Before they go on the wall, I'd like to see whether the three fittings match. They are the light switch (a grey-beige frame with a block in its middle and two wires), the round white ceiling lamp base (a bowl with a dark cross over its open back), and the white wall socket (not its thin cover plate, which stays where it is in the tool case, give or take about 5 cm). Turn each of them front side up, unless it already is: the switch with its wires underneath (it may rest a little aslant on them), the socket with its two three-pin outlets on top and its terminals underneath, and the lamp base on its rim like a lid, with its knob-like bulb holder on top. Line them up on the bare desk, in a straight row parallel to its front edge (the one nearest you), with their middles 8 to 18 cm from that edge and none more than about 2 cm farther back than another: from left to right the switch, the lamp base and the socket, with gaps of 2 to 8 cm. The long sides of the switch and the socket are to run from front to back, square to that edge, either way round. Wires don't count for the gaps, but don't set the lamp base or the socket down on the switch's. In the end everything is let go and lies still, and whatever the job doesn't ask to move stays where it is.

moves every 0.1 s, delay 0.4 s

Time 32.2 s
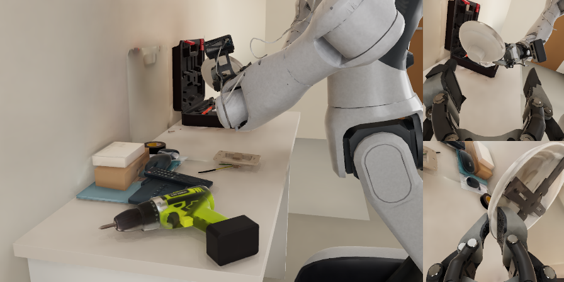C516 R519551581430509429448426543009e594489672 L514534539497481598595469497079e556502424

R510495494489500499492e507513498 L500504513501504496500
R508497496490501498492 L500503511501503497500
R508496496490501498492 L500503511500503497500e488502508
R509495494491500499492 L501503511500504497500e487501508
R507496496492500499492 L500502508500503498500
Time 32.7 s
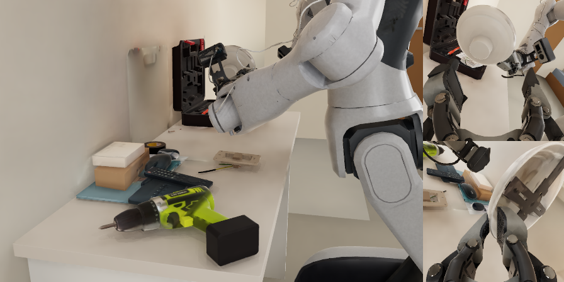C516 R526545577430489430445445563009e595495671 L515537550505479598589457487075e552511432

R504498498495500500492 L500501505
R504498497496500500492 L500501504501501498500
R504497497495500499492 L500502504
R505496496494499499492 L501502505500502498500e490498505
R505496496494499500492e506508498 L501501505e488496504
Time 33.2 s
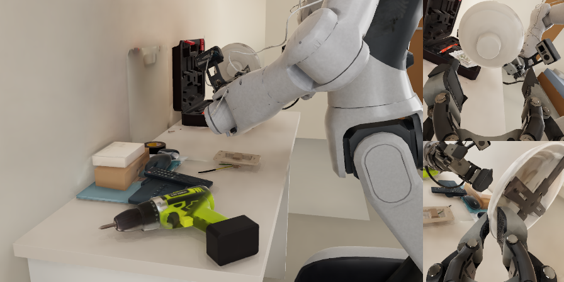C516 R529543576429481433445457571009e596499670 L515539554508478597587453482075e548513435

R504498497496500500492e506507498 L499501504
R502500500 L499501502
hold
hold
hold
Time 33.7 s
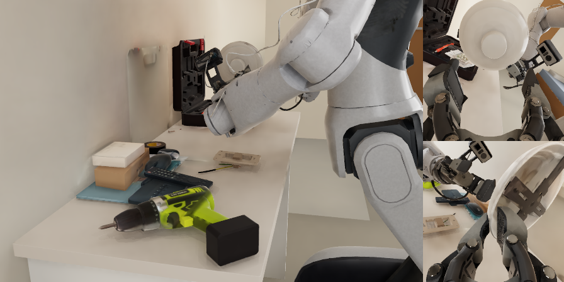C516 R531541574429475434444463574009e596501669 L516539556510477597585451480075e546513437

hold
L501498509
L503496517499500500500
L505493523
L504493523
L504494520499501500500
L504495516
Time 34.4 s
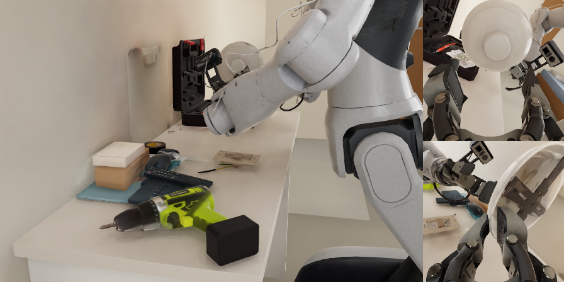C516 R532541574428475435444464575009e597502669 L515540559509478597585451481075e545514438

L503495511
L502497509
L501498508
L501498507e494498504
L501499506e494498503
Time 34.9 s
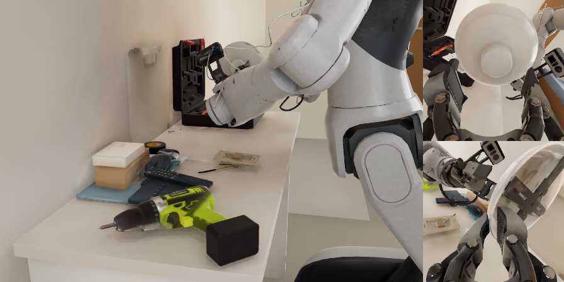C516 R532541574428475435444464575009e597502669 L517537568510480597585450481075e542516442

L501498506
L501498506
L501499506
L501499503500500500460
L500500501500500500460
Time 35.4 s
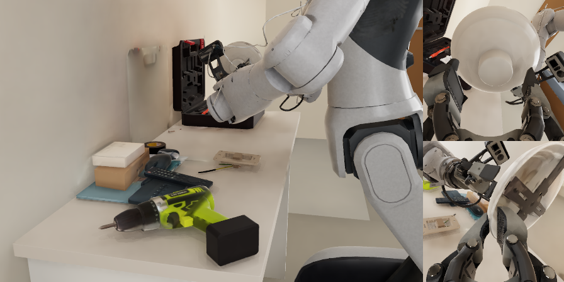C516 R532541574428475435444464575009e597502669 L517536572510480597585450481075e540516444

L500500500500500500460
L499501500500499501460
L499501500500499501460
L499501500499500500460
hold
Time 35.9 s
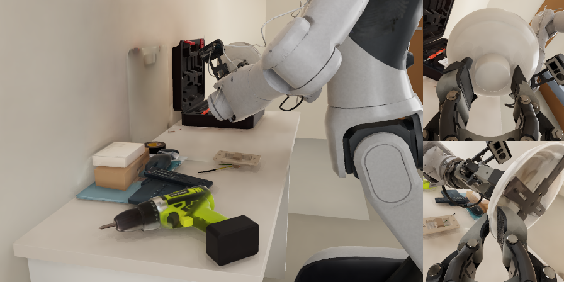C516 R531542575428475435445464575009e597502669 L518536573510479597585450480046e540517445

hold
hold
hold
R501500499500500500530
R501500499500500500530
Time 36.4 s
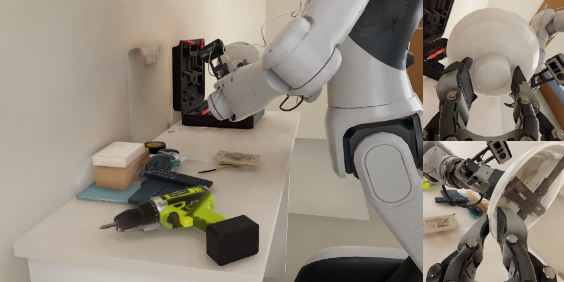C516 R531542575428475435445464575009e597502669 L518536574510480597585450480046e540517445

R500500500500500500524
R498503502500501499506
R498503502
R499502501
hold
R510505510
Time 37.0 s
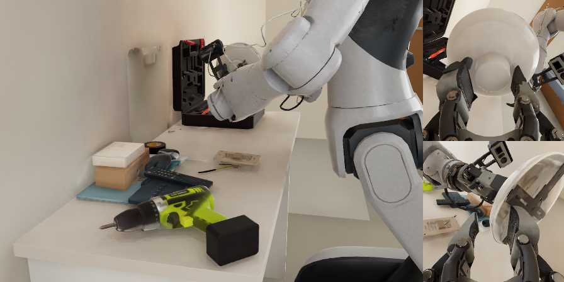C516 R532541574429474435444464575037e597502669 L518536573510480598585450481046e540516445

R521508520
R516509517
R516509518502500499500 L499503490499500501490
R521508521 L499506481497500501490
R522511524 L498508479496499500490
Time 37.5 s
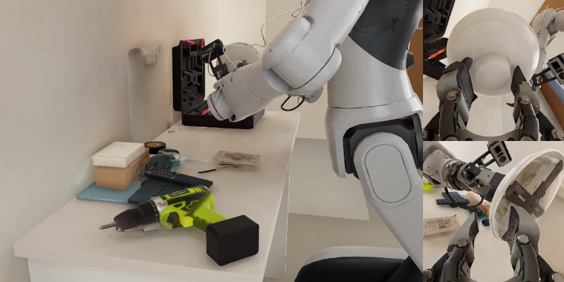C516 R534541576429474435444464575038e599502669 L518536573510480597585451481046e540516444

R512510524508496498500 L501511486490499502490
R503509525514491497500e528472507 L503514492484500504490
R492505528518491498500 L503512495482500504490
R486503526518492499500 L503511497482500504490
R485500523517491499506 L505511498482501505490
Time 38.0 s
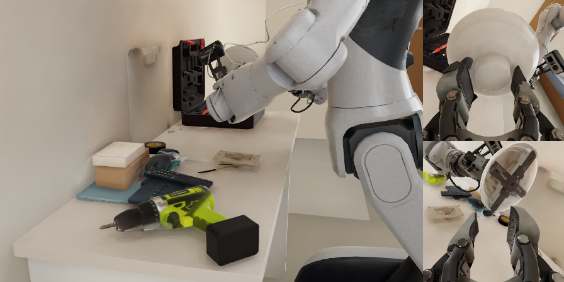C516 R544546585430476433442463573038e606497671 L517538567510486598586451484046e541513440

R485499521517491500506 L505511498482501505490
R485500522518491500505 L504510499482500504490
R485501522517491499500 L504511499482500504490
R484500522517491499500 L504510499482500505490
R484500521517490500500 L504511498482500505490
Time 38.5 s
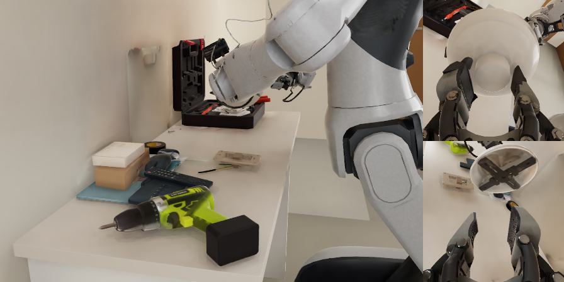C516 R542550594443499418429450550039e617486673 L519545565510516598589455498046e540505435

R484500521517490500500 L505510499482501504490
R485501521517490499500 L505510500482501504490
R485500520517490499506 L505509500482501504490
R484500519517490499506 L505510500482501505490e487508518
R485500518517489499506 L505511500483501505490e486510521
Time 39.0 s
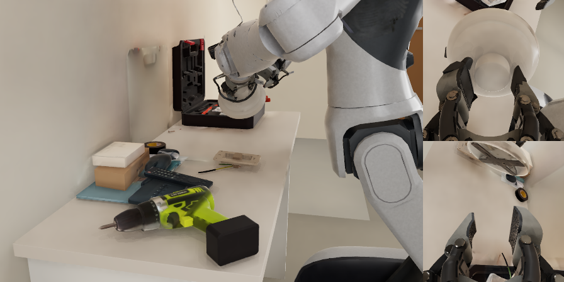C516 R536552604461530413420442515044e619482673 L520553563506552585593465514046e536501435

R485499518516489499500 L505510501483500504490
R485499518516489499500 L504510500482500504490
R485500518516489499500 L505510501482501505490
R485500517516489499500 L504511500482501505490
R485500517516490499500 L504512499482501504490
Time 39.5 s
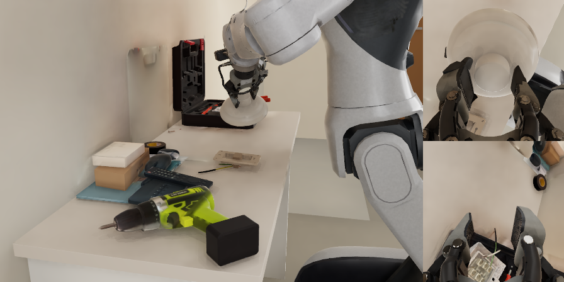C516 R531555614480558421418446482051e614482674 L522560562502578563595479524046e529503444

R486499516516490499506 L503522499484500504490
R487500515515490499506 L502532500486500504490
R490500509510493499500 L503526499491500502490
R491500510510493498500 L501526500497500500490
R491502515514491498500 L499533499
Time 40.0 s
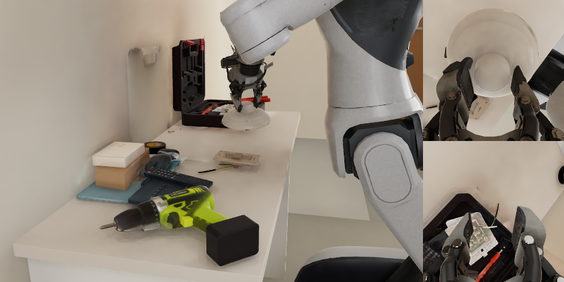C516 R525557624496579439422459452052e602481674 L524566561495593535596495528046e520504459

R491500509510494499500 L502526497e502504503
R491500509510493499500 L503520498e500503504
R491502516514491498500 L500519500
R488501517516489497506 L501515498499500500520
R487501517517489497506 L503507498499500499520
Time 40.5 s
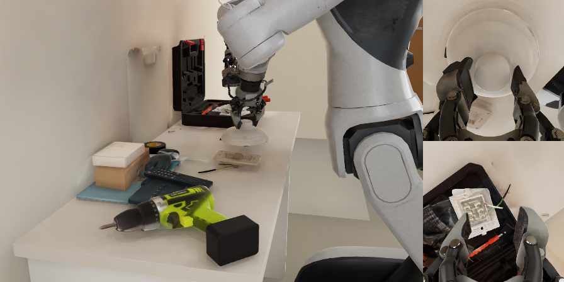C516 R521558632505591459430474434057e592479673 L524580561493596526596500528046e519508467

R488509516516490498505 L501502500499500500518
R490515513513491498500
R494515509509494498500e479490490
R497514504504497499500e486493493 L500501499
R499513503
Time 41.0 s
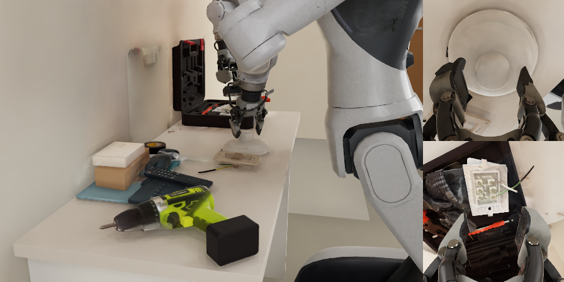C516 R516560640513598485441496419062e581474669 L524586560493596526596500527062e520509468

R500512501
R501511499
R500508499
R500507499
R500507500e495497497
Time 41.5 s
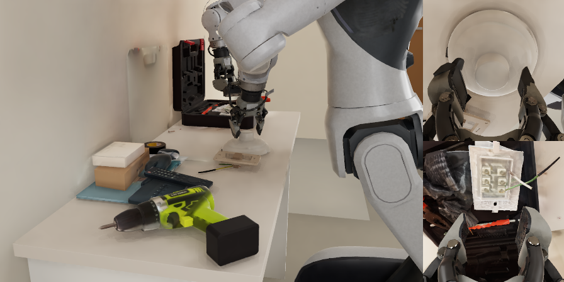C516 R514567644515599497448505415063e573472666 L524586561493596525596500528064e520509468

R500507500e495496497
R500505502
R499503500
R500502500
hold
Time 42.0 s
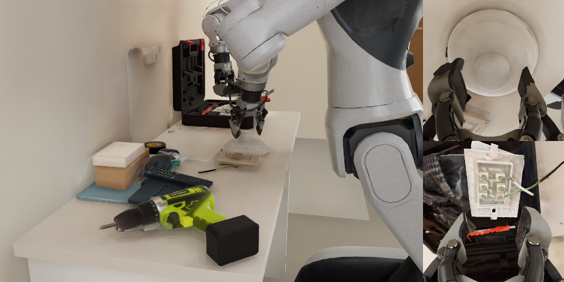C516 R514571643516599496447505415063e572474665 L524586561493596525596500528064e520509468

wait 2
R500503500501500500500
R500505500
R501507500
R500507500501501499500
R500504500
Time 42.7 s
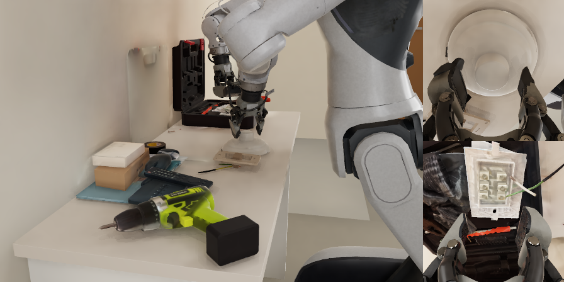C516 R514572644516599497448505415063e571473665 L524586561493596525596500528064e520509468

R500504499
R500505500e495496497
R499506500e494496496
R499505502502500500500
R499503501
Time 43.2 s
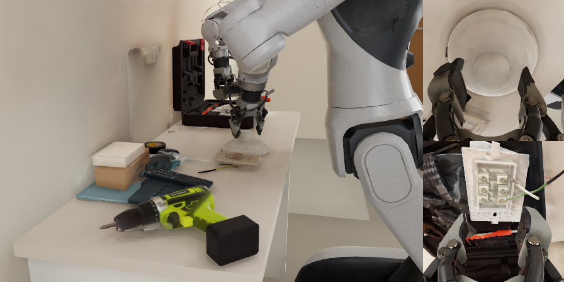C516 R514575644516599498447507415063e570474664 L524586561493596525596500528064e520509468

R501505500
R501506500
R501505499
R500505499e495496497
R500505500e495496496
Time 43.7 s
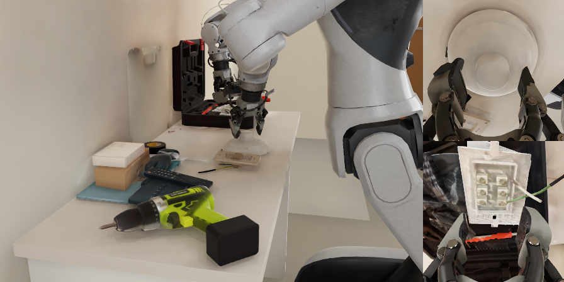C516 R514577644516599499447508416063e568474663 L524586561493596525596500528064e520509468

R500503502
R500503501
R500504500
R501504500
R501504499
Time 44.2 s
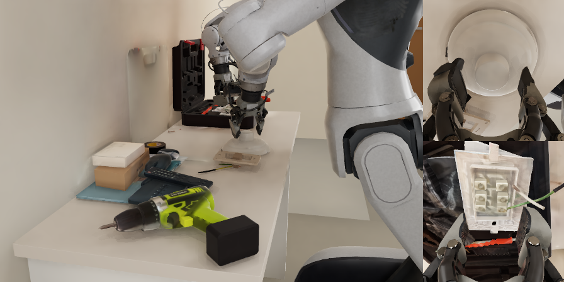C516 R514580644516599499447508416063e567474662 L524586561493596525596500528064e520509468

R500504500e495497497
R500505500e494496496
R500504502
R500503501
R500504500
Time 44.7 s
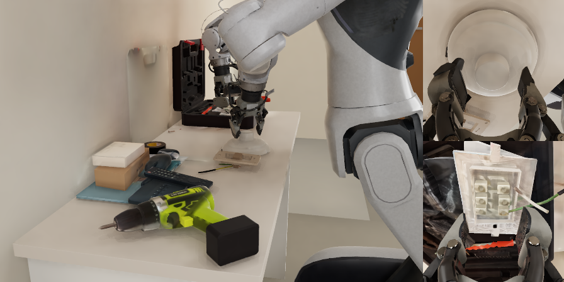C516 R514582644516599499447508416063e567474662 L524586561493596525596500528064e520509468

R500500500
R500500500
hold
hold
hold
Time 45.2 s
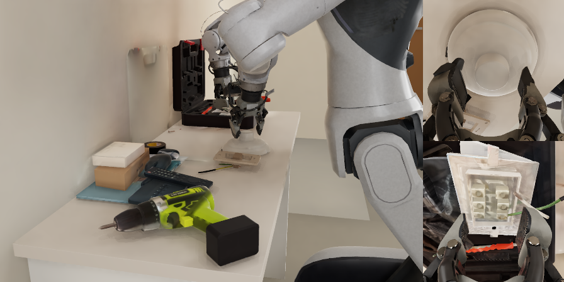C516 R514584644516599499447508416064e565474661 L524586561493596525596500528064e520509468

R501499500
R501499500500500500460
R500499500500500500460
R500500500500500500460
R501500500500500500460
R501500500500500500460
R500500500500500500460
hold
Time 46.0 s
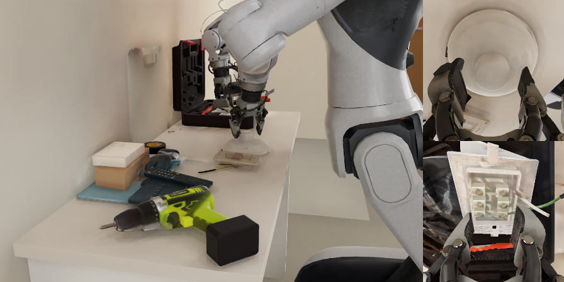C516 R514583644516599499447508416050e565474661 L524586561493596525596500528064e520509468

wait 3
R500485500 L500486500
R500471500 L499471500
R497455495497501501490 L496457502505502502500
R496447490494502501490 L494452502508504503500
R494458480488505502490 L493463500512507505506
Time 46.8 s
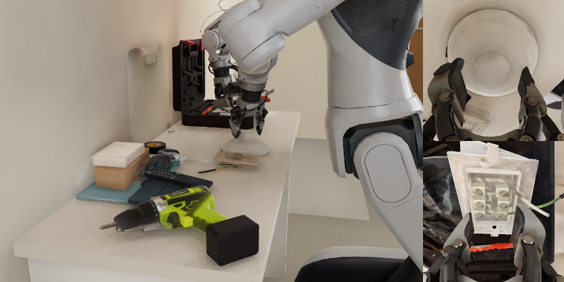C516 R514583644516599499447508416050e566473661 L525586560493597525596500528064e520508467

R493473473484506503490 L492473500515509506506
R495482469482506502490e508498504 L493481496515509506507
R495483468482507501490e506500503 L493481496516509506500
R494484472483507501490 L493482496516510506506
R494484471482507502490 L493482496515509506505
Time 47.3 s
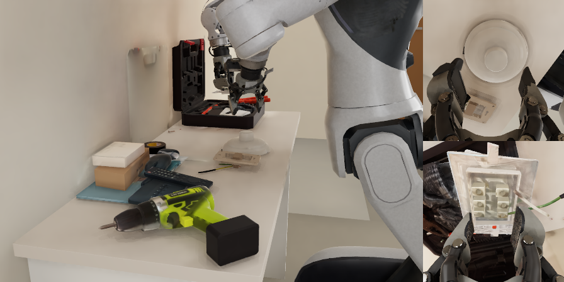C516 R514564638516598486443498418050e571465664 L523568561490592538598502520068e519502460

R495485470482506502490 L493482496515509506507
R495485469482506502490 L493482496516509506505
R496485469482506501490 L492483495516509506506
R496485469482507501490 L493483495515509506500
R496485469482507501490 L491483495515509506506
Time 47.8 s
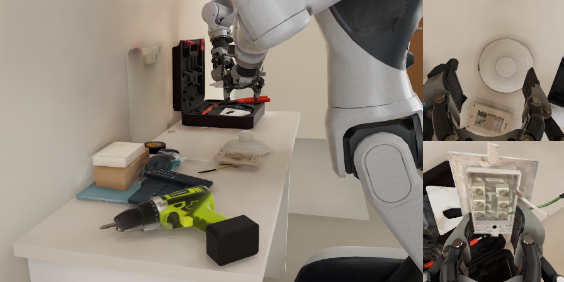C516 R512556622511588454434472430049e575467666 L519558561490576564599510504077e527496442

R497485469482506501490 L491483495515509506505
R496486470482506502490 L490484495515508506507
R496485469482506502490 L491484496515509506505
R497485469482506501490 L492484496515509506506
R497485469482506501490 L491483496515509506500
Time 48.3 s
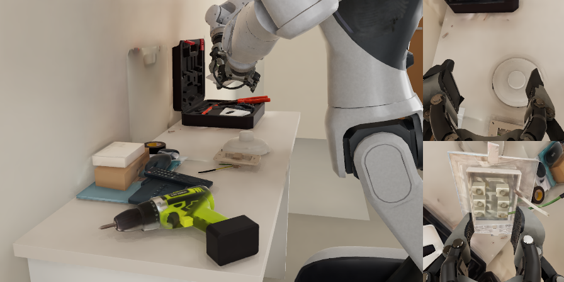C516 R509548605502569428428451451049e578473668 L516548560497553585597522490085e534491432

R497486470482506500490 L492484495515509506506
R498485469482506500490 L491484496515509506505
R497485469482506501490 L492484497515509506507
R498485468482506501490 L492483497515509506505e496513509
R498487470484506501490 L492484497514509506506e495513510
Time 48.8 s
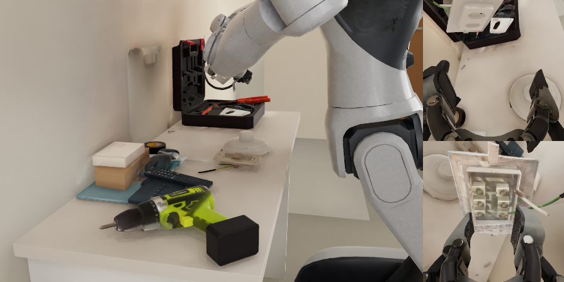C516 R507540590492542410425438478049e580479669 L513538558508527596591537482094e537491430

R499489474486504500490e499519497 L493487498512507504500
R499490479488503500490e499517497 L494489499510505504500
R499494488493502500490 L496494499505503502500
R500495490495501500490 L496493499506504502505
R498493490494502501490 L497490499508505503505
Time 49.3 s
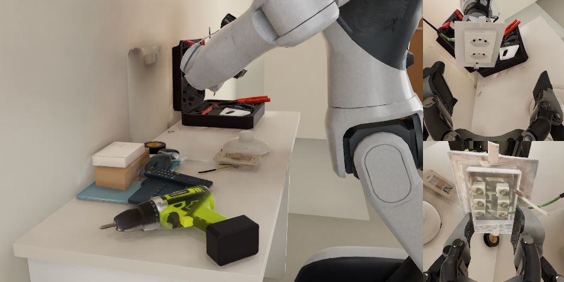C516 R505532575481514403425434506049e580485668 L510529557523503597583552479103e534495433

R499493488494502501490 L495490500508504504500
R500495490495501501490 L496492499506503503500
R500496493497501501490 L496494499504502502500
R500497496 L497494499504502502500
R499497498 L497492500505503502500
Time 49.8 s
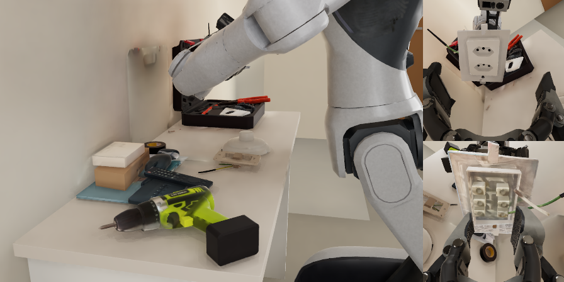C516 R504529570476501403425436517049e579490667 L509525556531491595579558480109e532498437

R499497500 L497492500505503502500
R499497500 L496492500506503503500
R499498500 L497495499504502502500
R499498500 L498498500
R499498500
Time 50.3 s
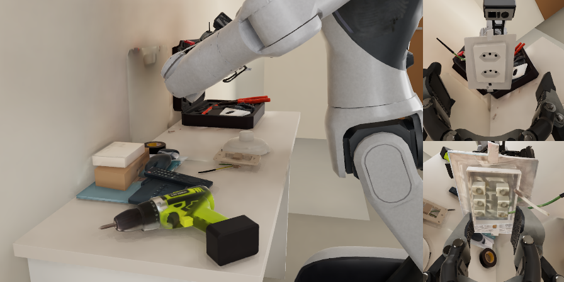C516 R505529567475498403426436520049e578492667 L508522556536484592576562481109e530499440

L500498500
L500498500
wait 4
L502497508500501500500
L505495516501502500500
L508493522501503500500
L509494521
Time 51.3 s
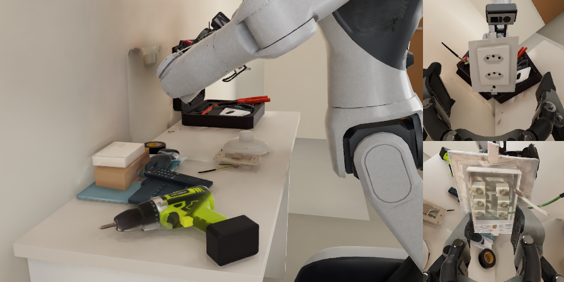C516 R504528567475498403426436520049e578492667 L507521556538481590574565482109e528500443

L508495518501502500500
L506496514
L503498511
L503498509
L504498508
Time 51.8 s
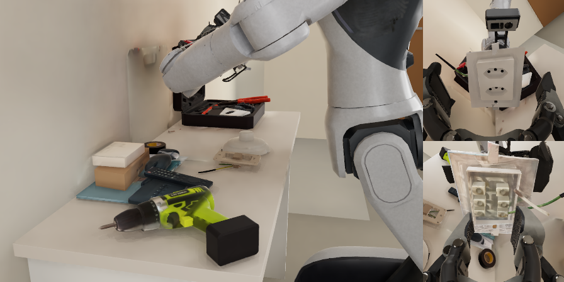C516 R504528567475498403426436520049e578492667 L510518564541480589573565481109e526502446

L503498507
L502499506
L503498506
L503498506
L502498505
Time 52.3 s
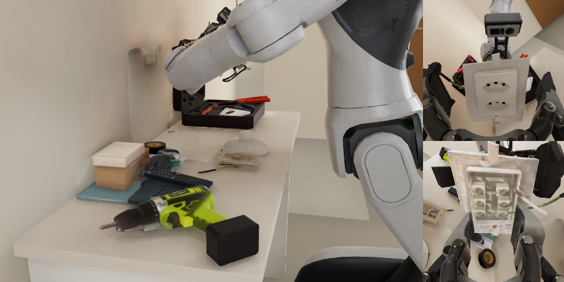C516 R504528567475498403426436520049e578492667 L512517568542480589573565480109e525503449

L501499503500500500460
L500500501500500500460
L500500501500500500460
L500499501500500500460
L500499501500500500460
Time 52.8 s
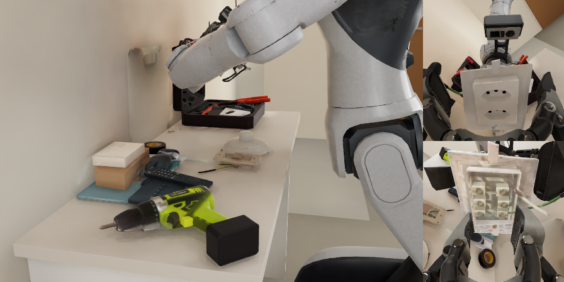C516 R504528567475498403426436520049e578492667 L513517571542480589573565480103e525503450

L500500501500500500460
hold
hold
hold
hold
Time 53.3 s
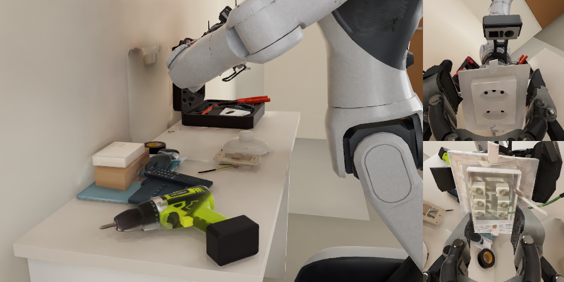C516 R504528568475497403426436521049e578491667 L513517571542480589573565480088e525503450

hold
hold
hold
hold
R501501499500499500518
R501501499500499500518
R501501499500500499516
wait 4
R503501513 L496506490499501502490
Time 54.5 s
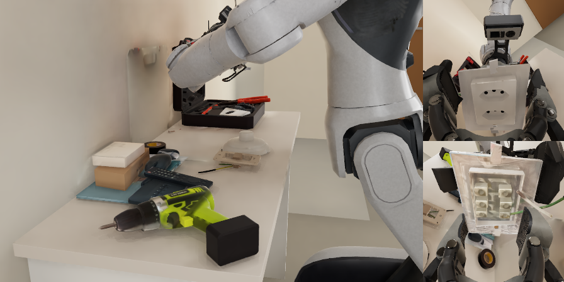C516 R504528567475498403426436520066e579491667 L513517571542480589573565480088e524503450

R506501526 L493511480497502503490
R506502536 L496518487492503506490
R506502539 L505520500489504509490
R504502532 L507515506491504508490
R502501532501503500500 L509514507491505507490
R502500535500505501500 L511517509489506509490
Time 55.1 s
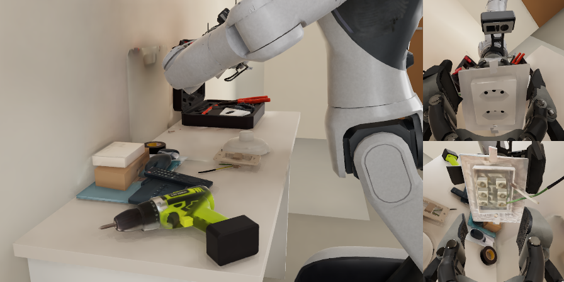C516 R507528573476497403425436520066e582491668 L512520567545485588570567476088e524502449

R501501532500505501500e519501505 L510513509491505508490
R499502532501507500500e521501504 L510512509492505507490
R498500536500509500500 L511517509490506508490
R499501532500508500500 L510514508491505507490
R498501532500508500500 L509513509491505508490
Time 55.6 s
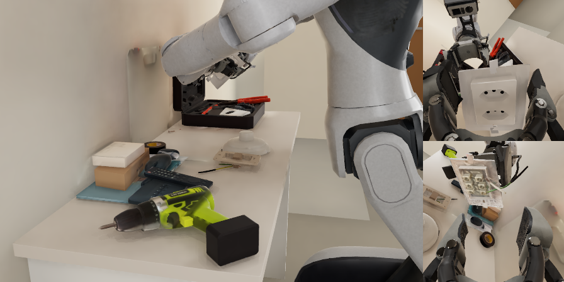C516 R509528589473497404427436523066e590488671 L516529570553508585557570458088e521499452

R498500535500509500500 L511517509489506509490
R498500532501508500500 L510513509492505508490
R499500532501508500500 L510514508492505508490
R499499535500509500500 L511518509489505509490
R499500532500508500500 L510513508491505507490
